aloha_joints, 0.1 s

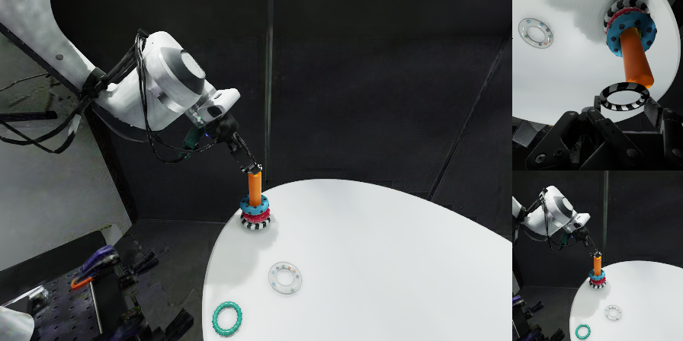R joints 14 2 -21 -139 -63 164 85, 575 -68 232, 47 -31 -83, 54 84 -1, 60. Camera 254 -417 473, 60 64 -48, 72 -69 -1
[0.240, 0.030, -0.374, -2.432, -1.102, 2.865, 1.479, 0.68]

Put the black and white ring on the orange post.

[0.241, 0.068, -0.366, -2.388, -1.055, 2.892, 1.431, 0.53]
